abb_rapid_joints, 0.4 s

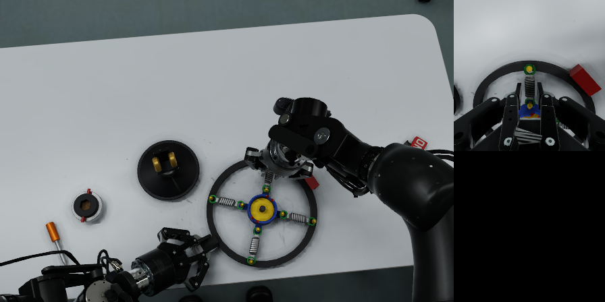R joints 87 0 -40 54 18 23 -38, 399 -109 37, 1 11 -99, -36 -93 -11, 26. L joints -50 27 27 -94 -61 -17 -15, 271 38 21, 34 -75 -57, 91 41 0, 21. Camera 159 14 1044, 28 -4 -96, -13 -99 0
T_ROB_R: MoveAbsJ [87.2,0.0,-39.6,54.0,18.2,23.4,-37.7], vmax, fine, tool0;
T_ROB_R: g_MoveTo 26.0;
T_ROB_L: MoveAbsJ [-50.5,27.3,27.0,-93.9,-60.6,-17.4,-14.8], vmax, fine, tool0;
T_ROB_L: g_MoveTo 20.7;

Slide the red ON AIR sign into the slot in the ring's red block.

T_ROB_R: MoveAbsJ [95.0,-7.2,-46.6,64.4,22.0,20.3,-34.9], vmax, fine, tool0;
T_ROB_R: g_MoveTo 32.7;
T_ROB_L: g_MoveTo 0.0;
